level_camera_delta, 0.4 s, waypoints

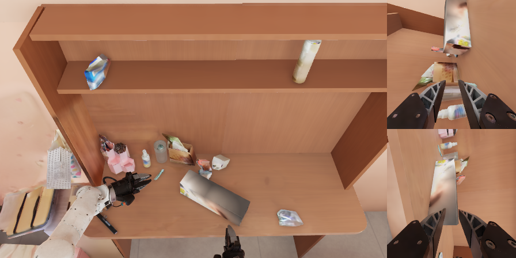R 145 1084 381, -9 15 98, 11 -98 16, 26. L -189 1085 602, 82 27 51, -16 96 -24, 27. Camera 1178, 0 78 63, 100 -1 0

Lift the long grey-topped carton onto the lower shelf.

R575508512493512500499 L582516509500496499499
